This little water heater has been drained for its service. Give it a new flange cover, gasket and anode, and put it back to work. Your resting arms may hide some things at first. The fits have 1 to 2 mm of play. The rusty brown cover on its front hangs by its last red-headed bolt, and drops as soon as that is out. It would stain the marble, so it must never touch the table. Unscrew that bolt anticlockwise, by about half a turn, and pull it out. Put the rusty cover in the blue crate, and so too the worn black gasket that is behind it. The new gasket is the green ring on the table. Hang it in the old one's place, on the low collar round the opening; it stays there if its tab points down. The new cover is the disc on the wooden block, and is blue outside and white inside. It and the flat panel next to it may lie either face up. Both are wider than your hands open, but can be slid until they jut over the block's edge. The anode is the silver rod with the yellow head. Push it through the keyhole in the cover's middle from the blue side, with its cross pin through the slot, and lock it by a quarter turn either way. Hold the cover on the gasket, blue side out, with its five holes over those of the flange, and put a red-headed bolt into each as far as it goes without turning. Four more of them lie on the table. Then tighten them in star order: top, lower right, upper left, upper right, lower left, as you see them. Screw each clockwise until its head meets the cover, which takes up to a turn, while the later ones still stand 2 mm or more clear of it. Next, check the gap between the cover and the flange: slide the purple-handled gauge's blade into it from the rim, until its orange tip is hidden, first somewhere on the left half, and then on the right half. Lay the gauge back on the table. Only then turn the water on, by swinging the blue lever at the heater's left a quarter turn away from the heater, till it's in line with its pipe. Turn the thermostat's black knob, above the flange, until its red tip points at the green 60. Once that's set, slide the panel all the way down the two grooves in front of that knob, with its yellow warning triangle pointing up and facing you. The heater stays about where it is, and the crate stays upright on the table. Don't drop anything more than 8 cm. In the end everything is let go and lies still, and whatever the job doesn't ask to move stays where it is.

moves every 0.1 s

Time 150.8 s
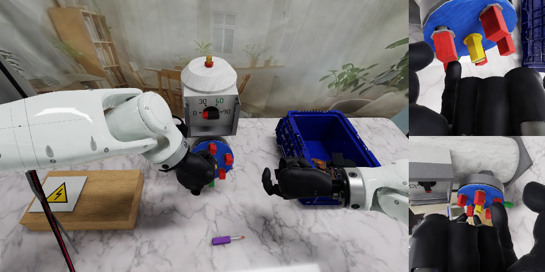C547 R547611322486572569598519500029e619548230 L493615328491569572584544468026e409541269

L494510491500483461500
L497513495501482458500
L499513496501482457500
L500513495501482458500
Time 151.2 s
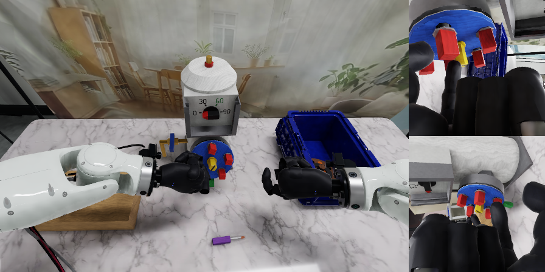C547 R547611322486572569598519500029e619548230 L495616328516563576598484492026e397557254

L501510497501484461500
L502507498501485463500
L503501499502489471500e515537482
L503498498502493480500e514528486
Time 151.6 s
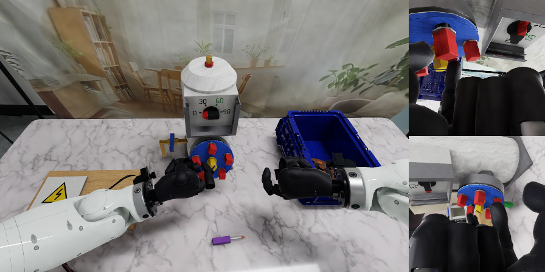C547 R547611322486572569598519500029e619548230 L496615328530548582580440507026e400571246

L500497500501496490500
L500502499
L500502499
hold
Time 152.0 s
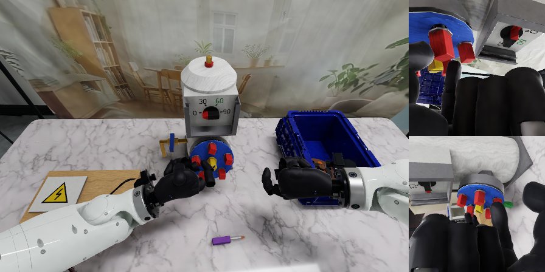C547 R547611322486572569598519500029e619548230 L496615328530546583576436508026e402574245

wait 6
L499501506500502506500
L498503512500504511500
L496500514500502507500
L496502510
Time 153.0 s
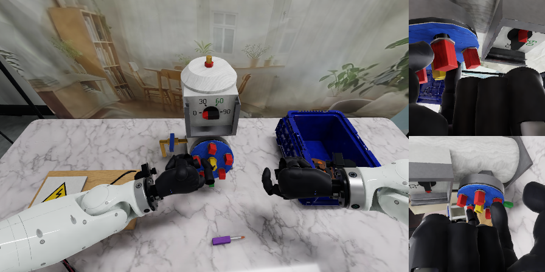C547 R547611322486572569598519500029e619548230 L496616331529550582582443506026e402572247

L499503504500500501490
L500500502500500500490
L500498502500501501479
L500497502501501502484
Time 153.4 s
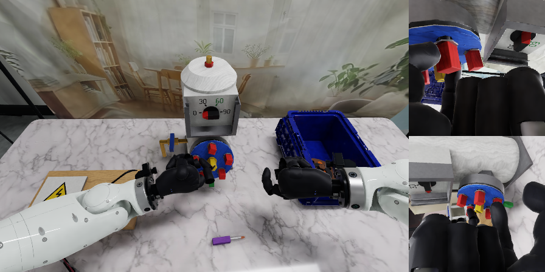C547 R547611322486572569598519500029e619548230 L496617332529550581583444506017e402571248

L499494502501503506488
L499492502501504511488
L500491503501507519488
L500490504501510525490
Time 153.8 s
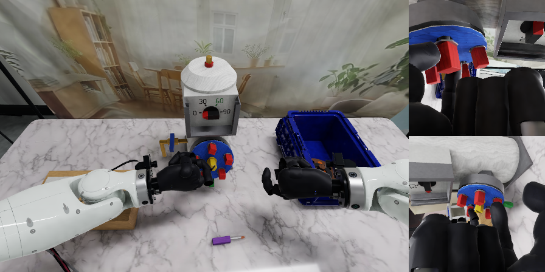C547 R547611322486572569598519500029e619548230 L495617332523557579593464499017e399565251

L501490505501512529490
L502490505500513531490
L502490505500513533490
L503491505500512533490
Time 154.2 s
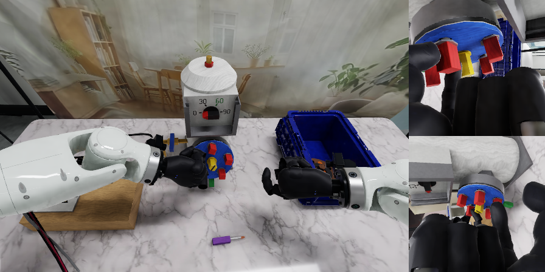C547 R547611322486572569598519500029e619548230 L494618332506567574598511482017e402553260

L503492505500512532490
L503494505500513533490
L502494504500512531490
L501495504500511528490e539476523
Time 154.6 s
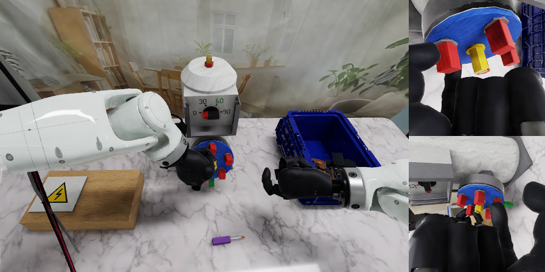C547 R547611322486572569598519500029e619548230 L493617332486567573577553465017e414541272

L500497502499508521490e532483516
L500497501499505514490
L499498499499502506516
L499499497499500499516
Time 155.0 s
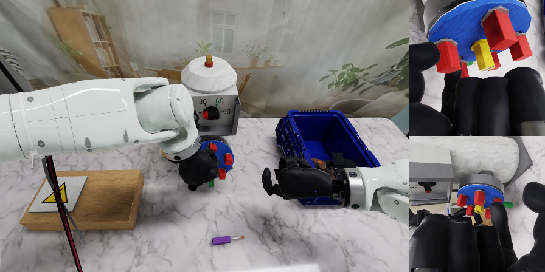C547 R547611322486572569598519500029e619548230 L493617332480565573565565460017e422537275

L498499491499497493512
L496500488499495489500
L495502486500490477500
L495503488501485466500
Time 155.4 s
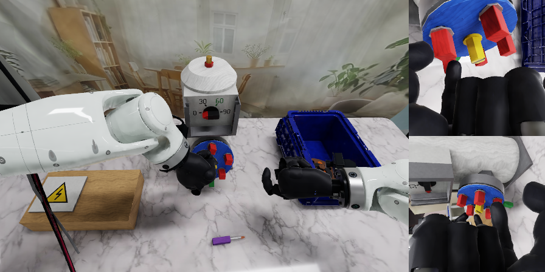C547 R547611322486572569598519500029e619548230 L494616328491569572584544468026e409544268

L493509491500482461500
L496511496501482458500
L498512497501482458500
L500512498501482458500
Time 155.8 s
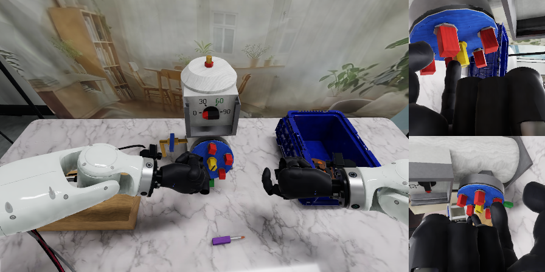C547 R547611322486571569598519500029e619548230 L495617328513565575599493489026e396558254

L501508499501484460500
L501506499501485463500
L502500500502489472500
L502497500502493480500
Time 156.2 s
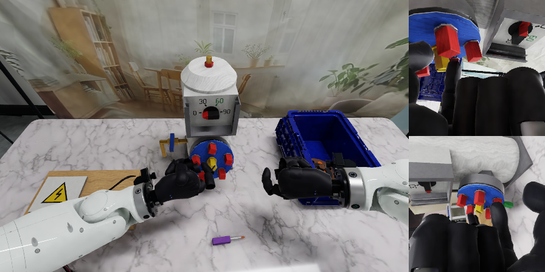C547 R547611322486571569598519500029e619548230 L496616328529549582579440507026e401573245

L500496502501496490500
hold
hold
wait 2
L498503507
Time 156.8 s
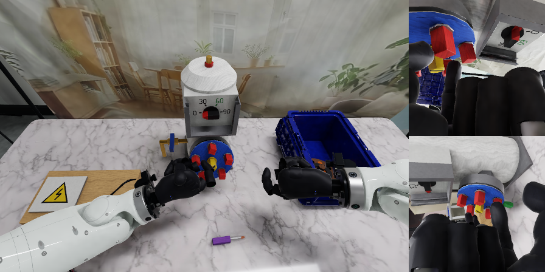C547 R547611322486571569598519500029e619548230 L496616328530547583576435509026e402575244

L498505513500501502500
L499503513
L499500510
L500500505500500500490
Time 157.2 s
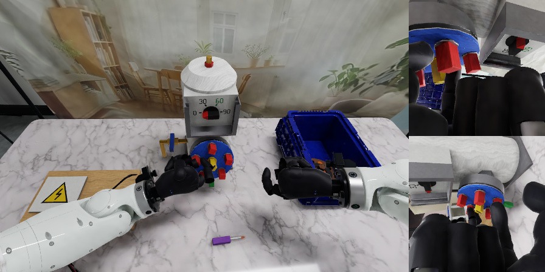C547 R547611322486571569598519500029e619548230 L495617332530547583577437508026e404575246

L500498502500500500490
L501496501501501500479
L500496501501501501483
L499494502501503507488
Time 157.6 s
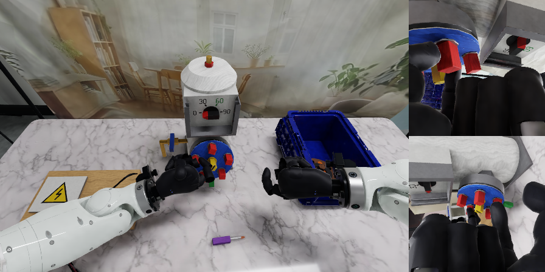C547 R547611322486571569598519500029e619548230 L496617332530549582579439508017e404574247

L499492502501505512488
L499490503501508520488
L500489504501511527490
L501489505501512531490
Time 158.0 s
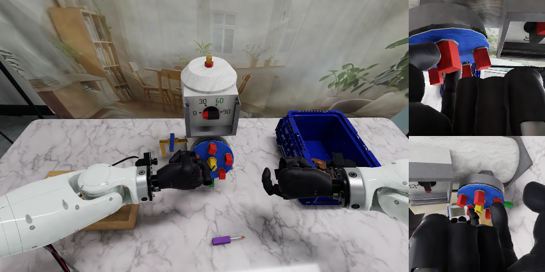C547 R547611322486571569598519500029e619548230 L495618332521559578595469497017e400565251

L502489505501513533490
L503489505501514534490
L504490505500514534490
L504491505500513534490
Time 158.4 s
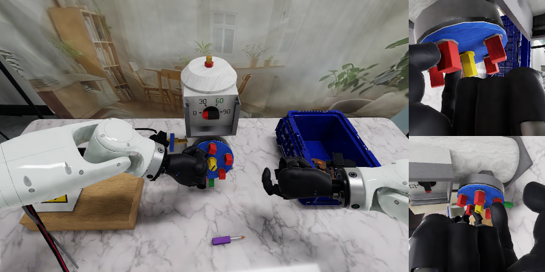C547 R547611322486571569598519500029e619548230 L494618332502568573596520478017e404552262

L504493505500513535490
L503494505500513532490
L502495504500512530490e541474525
L501497503500509523490
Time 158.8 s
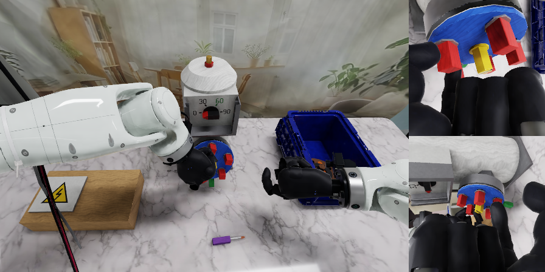C547 R547611322486571569598519500029e619548230 L493617333483567572572558463017e417541273

L500498502499506515490
L499498500499503506517
L499499497500500499517
L499499491500497493510
